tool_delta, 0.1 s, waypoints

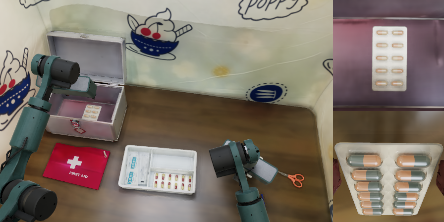R 245 860 396, 21 94 28, -80 0 60, 58. L -284 776 618, 6 91 41, 99 0 -14, 79. Camera 924, 0 82 58, 100 0 0

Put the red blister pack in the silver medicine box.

R500501500500501499494 L498500502499499500501
